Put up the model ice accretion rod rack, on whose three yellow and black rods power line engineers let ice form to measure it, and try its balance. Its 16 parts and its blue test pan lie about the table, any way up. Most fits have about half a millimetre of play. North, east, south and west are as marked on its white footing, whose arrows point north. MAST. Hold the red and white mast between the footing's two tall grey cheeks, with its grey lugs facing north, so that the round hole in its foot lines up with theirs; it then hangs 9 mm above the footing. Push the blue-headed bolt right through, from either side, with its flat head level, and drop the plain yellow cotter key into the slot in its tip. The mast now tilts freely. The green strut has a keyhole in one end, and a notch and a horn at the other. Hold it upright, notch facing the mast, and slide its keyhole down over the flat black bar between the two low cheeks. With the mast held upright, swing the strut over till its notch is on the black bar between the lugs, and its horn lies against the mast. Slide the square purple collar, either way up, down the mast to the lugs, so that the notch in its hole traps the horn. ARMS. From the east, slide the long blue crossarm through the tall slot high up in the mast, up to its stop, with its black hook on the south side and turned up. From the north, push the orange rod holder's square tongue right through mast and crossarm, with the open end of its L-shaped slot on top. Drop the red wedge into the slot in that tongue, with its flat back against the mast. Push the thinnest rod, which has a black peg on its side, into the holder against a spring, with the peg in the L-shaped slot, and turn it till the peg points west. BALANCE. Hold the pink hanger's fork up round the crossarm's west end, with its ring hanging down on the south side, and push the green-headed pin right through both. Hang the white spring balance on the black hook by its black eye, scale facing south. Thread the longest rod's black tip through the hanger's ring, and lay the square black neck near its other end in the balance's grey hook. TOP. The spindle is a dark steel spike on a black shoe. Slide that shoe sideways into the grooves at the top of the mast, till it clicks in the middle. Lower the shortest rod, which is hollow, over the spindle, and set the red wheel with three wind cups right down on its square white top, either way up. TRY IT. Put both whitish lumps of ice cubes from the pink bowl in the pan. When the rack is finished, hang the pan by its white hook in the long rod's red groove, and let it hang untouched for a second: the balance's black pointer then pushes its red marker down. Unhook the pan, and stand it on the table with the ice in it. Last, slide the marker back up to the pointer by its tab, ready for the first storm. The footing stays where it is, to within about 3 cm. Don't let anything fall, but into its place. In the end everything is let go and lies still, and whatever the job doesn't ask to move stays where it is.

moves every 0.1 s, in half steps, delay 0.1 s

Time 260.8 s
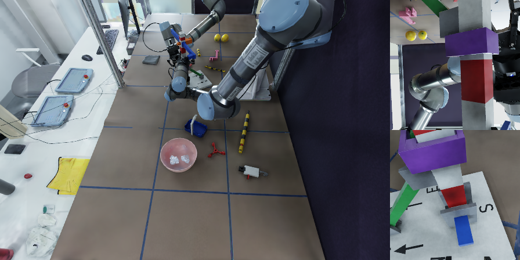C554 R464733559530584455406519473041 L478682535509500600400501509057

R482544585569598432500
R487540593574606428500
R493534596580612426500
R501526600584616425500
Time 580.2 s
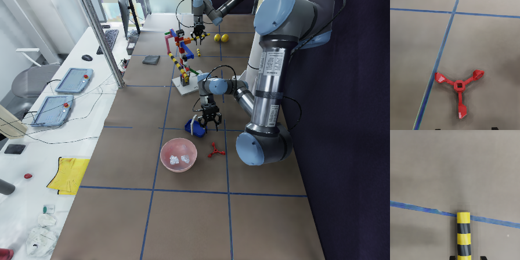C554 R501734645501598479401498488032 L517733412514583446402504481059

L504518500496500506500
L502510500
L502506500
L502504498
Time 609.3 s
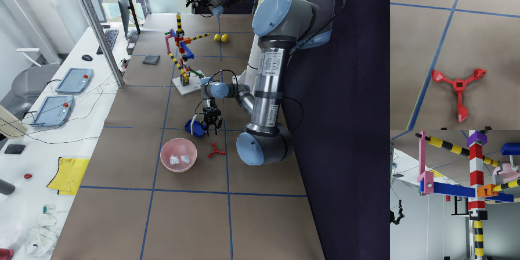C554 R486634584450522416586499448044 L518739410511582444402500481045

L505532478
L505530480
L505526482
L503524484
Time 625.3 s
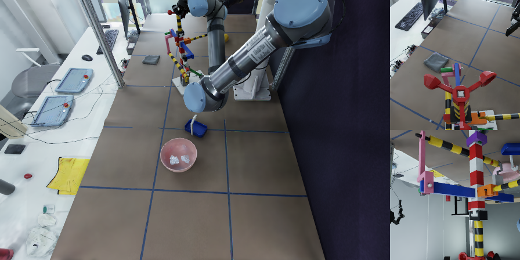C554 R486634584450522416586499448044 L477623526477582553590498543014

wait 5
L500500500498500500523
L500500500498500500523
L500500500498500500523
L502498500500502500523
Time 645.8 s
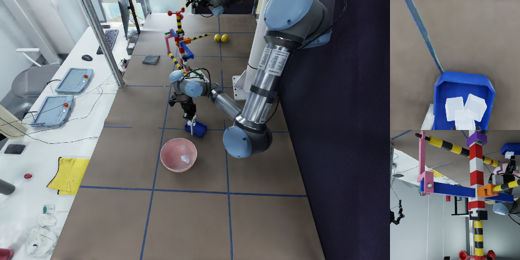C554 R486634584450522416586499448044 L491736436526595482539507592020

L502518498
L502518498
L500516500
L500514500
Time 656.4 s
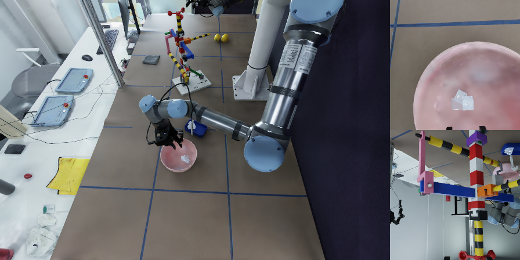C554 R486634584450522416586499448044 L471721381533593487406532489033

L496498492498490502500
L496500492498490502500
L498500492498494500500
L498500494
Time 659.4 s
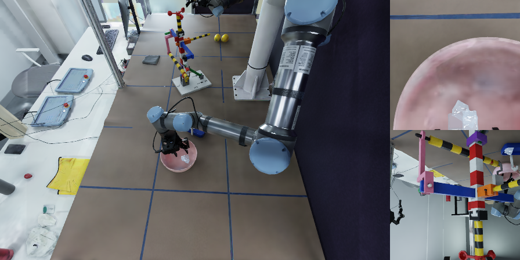C554 R486634584450522416586499448044 L475736378531594487406530486060

L512526495
L510524495
L510522495
L510520495
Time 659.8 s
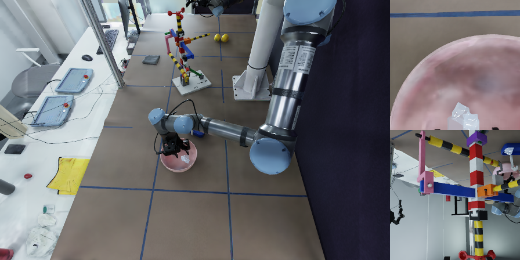C554 R486634584450522416586499448044 L476738377531594487406530486060

L508518496
L508516498
L508514498
L508514498
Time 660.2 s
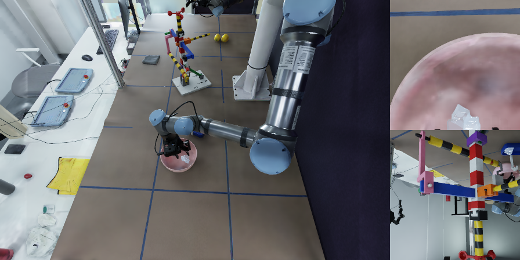C554 R486634584450522416586499448044 L477740377531594487406530486060

L508512498
L506512498
L506512498
L506512498
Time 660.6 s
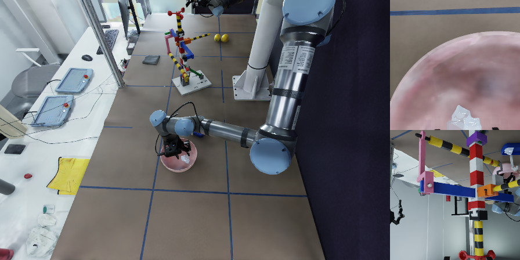C554 R486634584450522416586499448044 L477741377531594487406530486060

L506512498
L508512498
L508512498
L508512498
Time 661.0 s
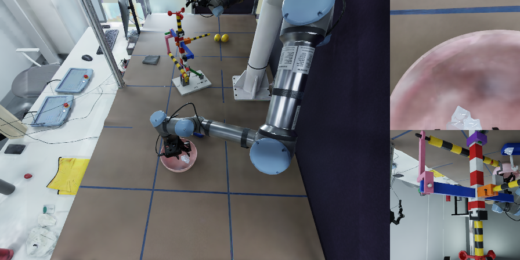C554 R486634584450522416586499448044 L478742377531594487406530486060

L506512498
L506512498
L506510498
L506508498
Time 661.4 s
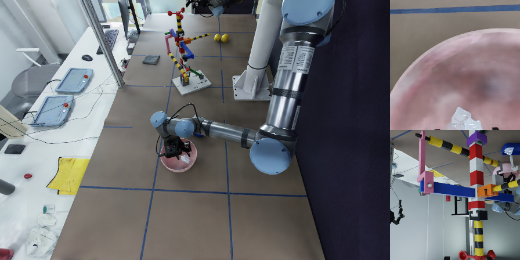C554 R486634584450522416586499448044 L478743377531594487406530486060

L506508498
L504506498
L504506498
L502504498
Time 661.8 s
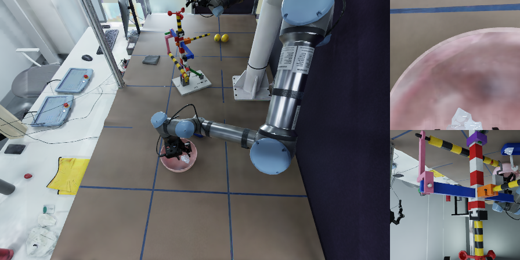C554 R486634584450522416586499448044 L478744377532594487406530486060

hold
hold
hold
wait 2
L500498500500500500460
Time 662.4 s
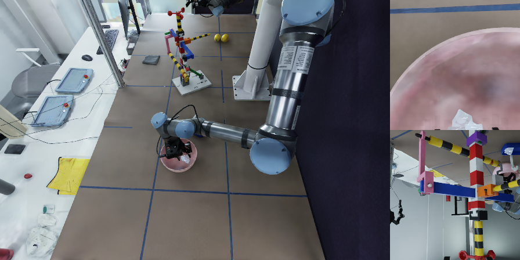C554 R486634584450522416586499448044 L479744376532594487406530486060

L500498500500500500460
L500498500500500500460
hold
L500498502500500502460
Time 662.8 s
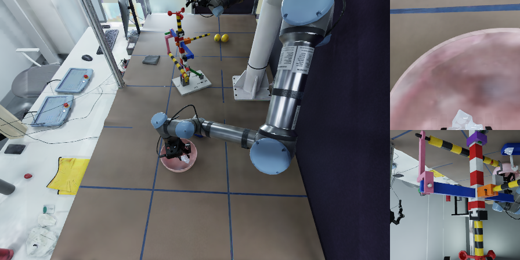C554 R486634584450522416586499448044 L479744376532594487406530486043

L500498500500500502460
L500500500500500500460
L498500500500500500460
hold
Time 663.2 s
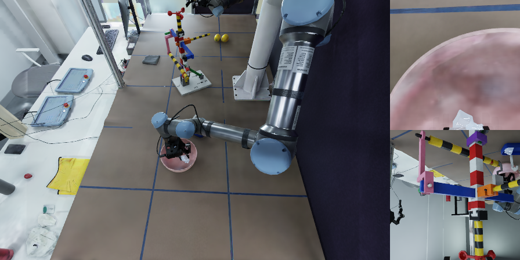C554 R486634584450522416586499448044 L478744376532594487406530486040

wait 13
L496484502
L490468505
L482430507
L477396511
L479364511
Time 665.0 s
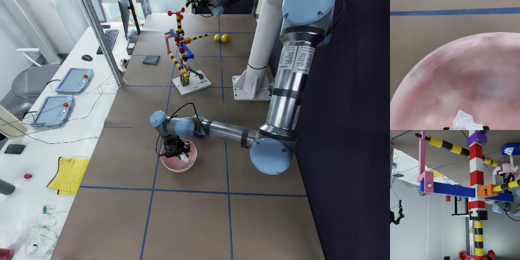C554 R486634584450522416586499448044 L477740377532594487406530486040

L482340509
L490330507
L494326504
L498350502
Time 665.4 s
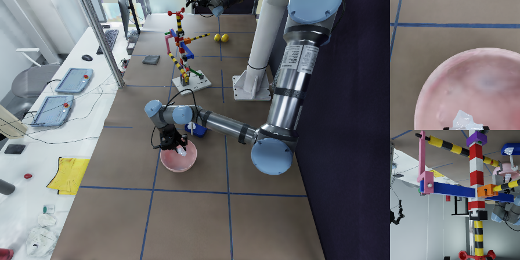C554 R486634584450522416586499448044 L475723378532594487406530486040

L500376500
L500416500
L500448500
L500472500
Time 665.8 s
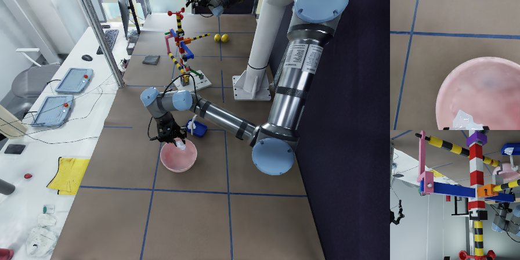C554 R486634584450522416586499448044 L475707378532594487406530486040

L500486500
L498494500
hold
hold
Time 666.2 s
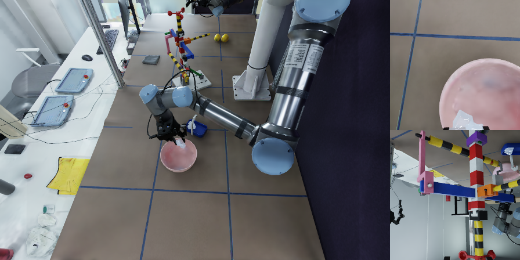C554 R486634584450522416586499448044 L475704378532594487406530486040

L500504500
L500506500
L500506500
L502504500
L502504500
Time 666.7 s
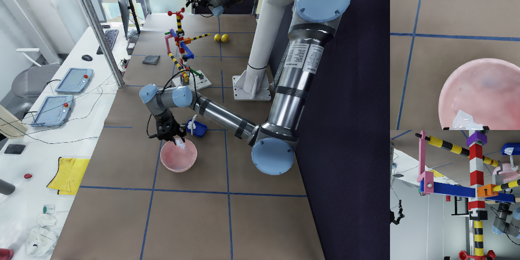C554 R486634584450522416586499448044 L475704378531594487406530486040

hold
hold
hold
hold
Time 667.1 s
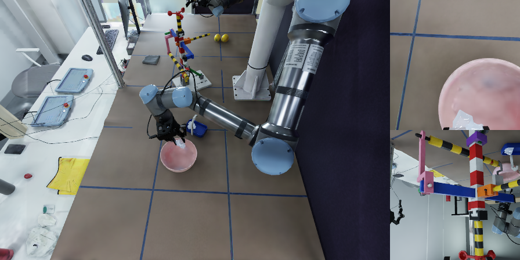C554 R486634584450522416586499448044 L475705378532594487406530486040

hold
L506504504500508500490
L523518513498532500490
L548536530496566500490
L573550548496606500490
L596556573496642502490
L609550598498670502490
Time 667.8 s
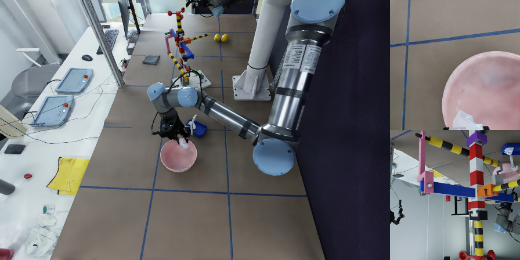C554 R486634584450522416586499448044 L480709381528594479405530508040

L617534626500686504490
L620510648504692506490
L615484664506684508490
L607462665509668510490
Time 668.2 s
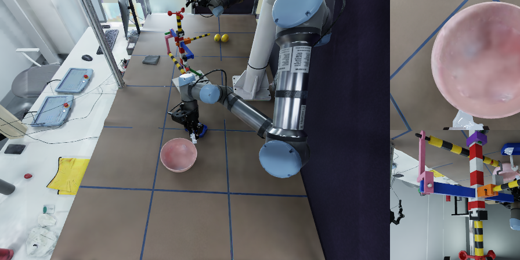C554 R486634584450522416586499448044 L494714394505594465435530570040

L592448651511640509490
L570450620511606509490
L546462582508568506490
L527474549504540504490
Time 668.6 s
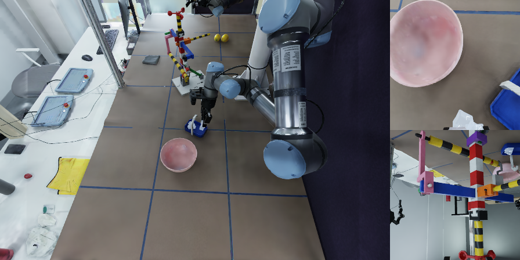C554 R486634584450522416586499448044 L505710411483595473487525596040

L513486527502520502490
L507492514502510502490
L502494508
L500496504
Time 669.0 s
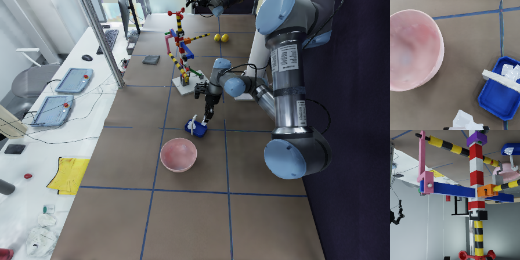C554 R486634584450522416586499448044 L508708416478595477498524597040

hold
hold
hold
hold
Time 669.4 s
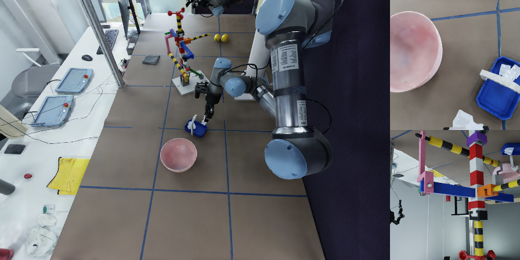C554 R486634584450522416586499448044 L508707416478595478499523597040

hold
L493532510496512498490
L478598537490538495490
L469664566486564493490
L470680576483570491490
L479646561488556493490
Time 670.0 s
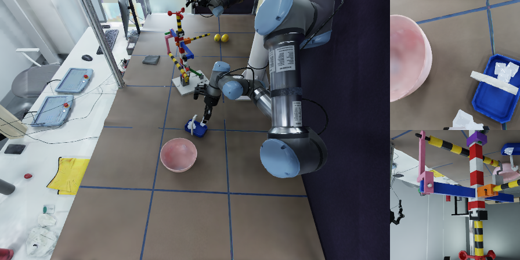C554 R486634584450522416586499448044 L506716420476595477512526596040

L488598543492538496490
L495554524496522498490
L499528512498510500490
L498514506
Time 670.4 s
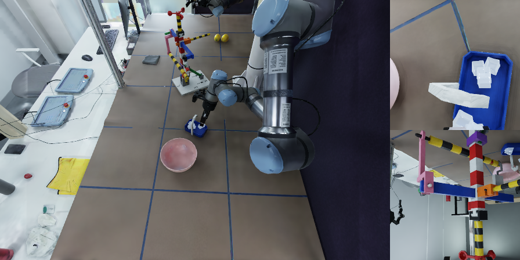C554 R486634584450522416586499448044 L504730426474594478530529591040

L500508504
L500504502
hold
hold
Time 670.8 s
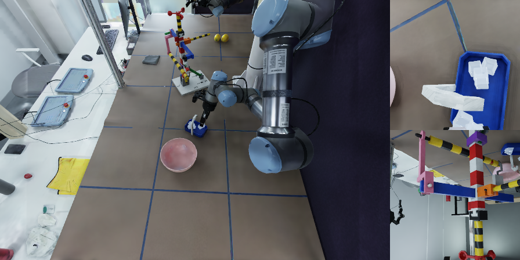C554 R486634584450522416586499448044 L504732426474594478532530590040

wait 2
L494506502
L490512505
L488518507
L488522507
L490524505
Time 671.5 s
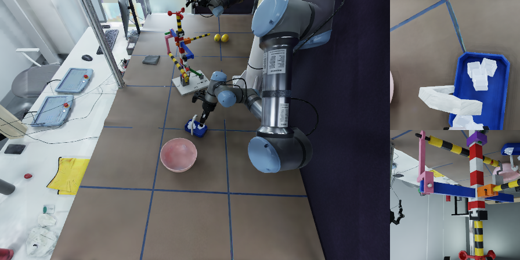C554 R486634584450522416586499448044 L503733427474594478531530590040

L490524505
L492524502
L494522502
L494520502
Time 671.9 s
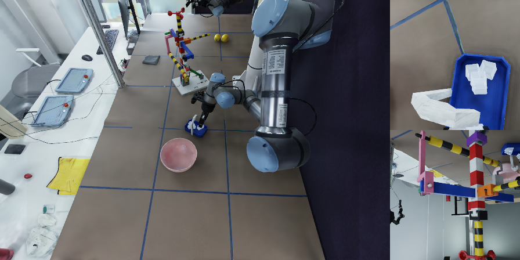C554 R486634584450522416586499448044 L502736427474594478531530590040

L496520502
L496518502
L498516502
L498514502
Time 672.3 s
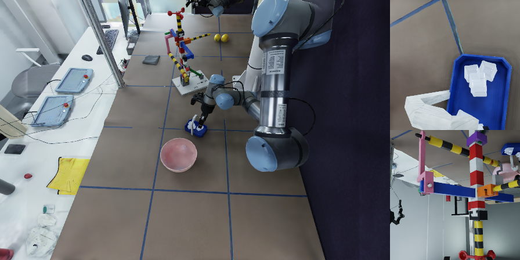C554 R486634584450522416586499448044 L501738428474594478531530590040

L498510502
L498510502
L498510500
L500510500
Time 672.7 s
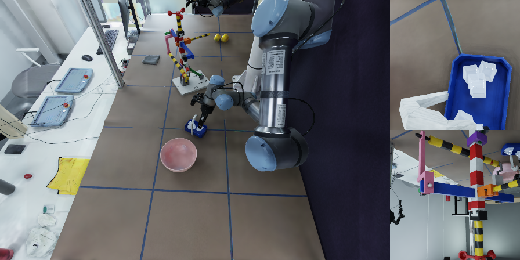C554 R486634584450522416586499448044 L501739428474594478531530590040

L500510500
L500510500
L500508500
L500508500
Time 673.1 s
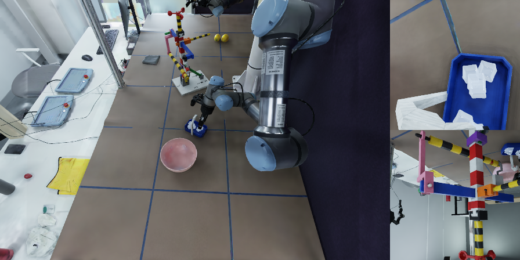C554 R486634584450522416586499448044 L501740428474594478531530590040

L500508500
L500508500
L500510500
L500510500
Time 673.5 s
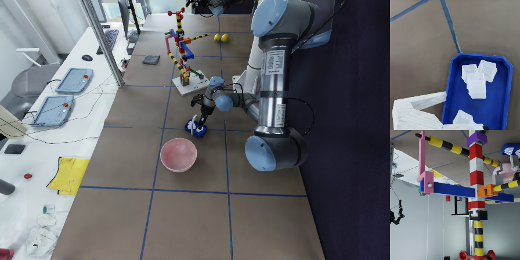C554 R486634584450522416586499448044 L501741428474594478531530590040

L500510500
L500506500
L500504502
hold
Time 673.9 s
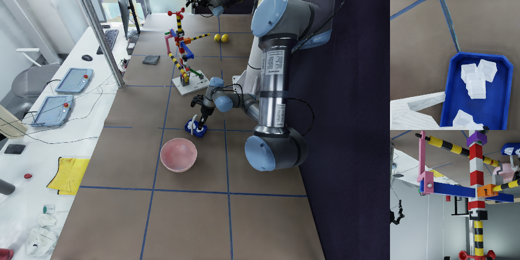C554 R486634584450522416586499448044 L501742428474594478531530590040

hold
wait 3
L500500500500500500514
L500500498500500500511
L500500498500500500511
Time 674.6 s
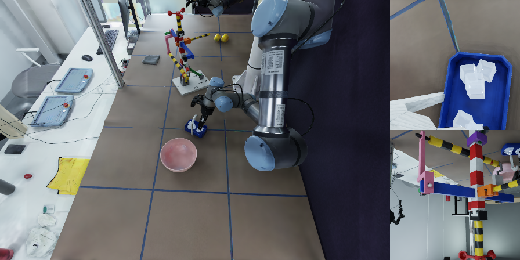C554 R486634584450522416586499448044 L501743428474594478531530590040

L500500498500500500511
L500500498500500500509
hold
hold
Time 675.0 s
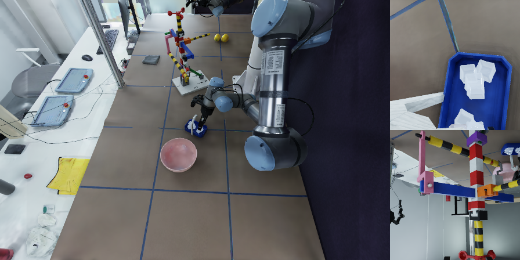C554 R486634584450522416586499448044 L501743428474594478531529590051

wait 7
L498484500
L498466500
L500430494502496498500
L499398488502492496500
L498382470508478492500
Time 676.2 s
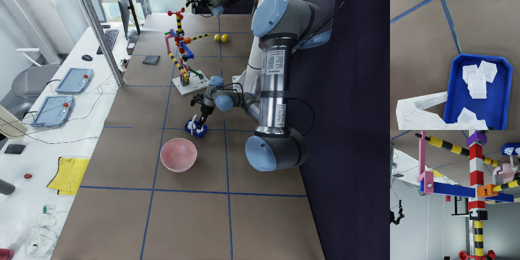C554 R486634584450522416586499448044 L501739428474594478531529590051

L498374454511468487500
L497378442515458485500
L497384434519450483500
L493408444521446481500
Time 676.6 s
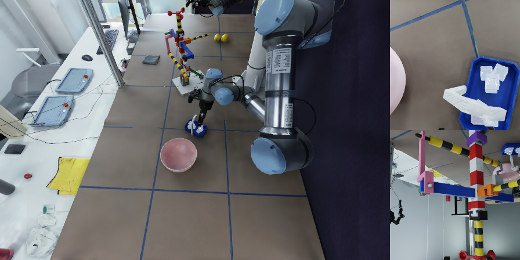C554 R486634584450522416586499448044 L501725423481596479522525594051

L490428456521442481500
L485454473521442479500
L479470485521442479500
L476484493521442479500
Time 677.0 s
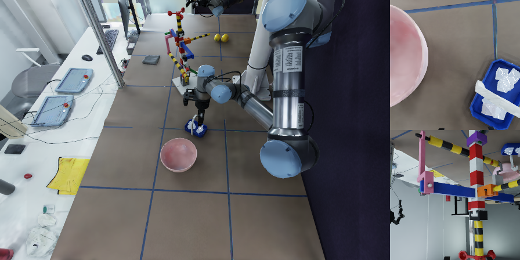C554 R486634584450522416586499448044 L499716417493599485501515599051

L474490497521442479500
L472494501523440481500
L472496501523440481500
L472496503523440481500
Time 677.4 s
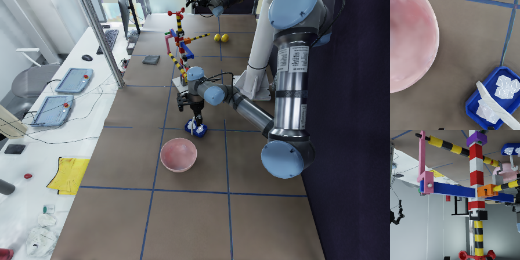C554 R486634584450522416586499448044 L497714416504600493478508597051

L472496503521442479500
L478496503517456483500
L478496503515458485500
L478498503515460485500
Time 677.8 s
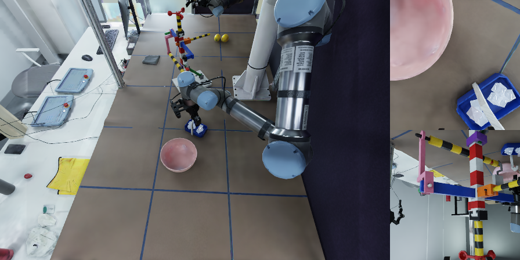C554 R486634584450522416586499448044 L493714416512599504456502590051

L480498503513464487500
L482498501513464487500
L482498501513464487500
L482498501513466487500
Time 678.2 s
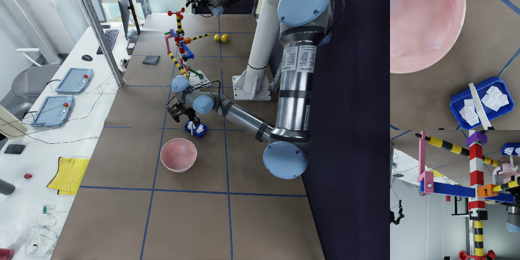C554 R486634584450522416586499448044 L491714417517598512443500582051

L486498503511472489500
L486498503510474491500
L488498503510476491500
L488498503508476492500
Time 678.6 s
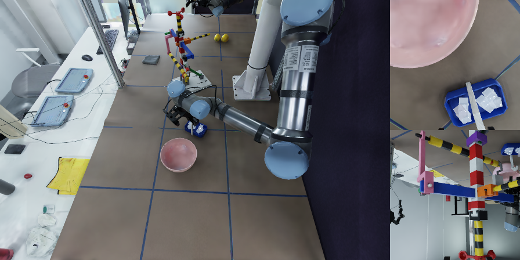C554 R486634584450522416586499448044 L489714417519596519433499574051

L488498503508476492500
L488498503508478494500
L490498503506482494500
L490498501506484496500
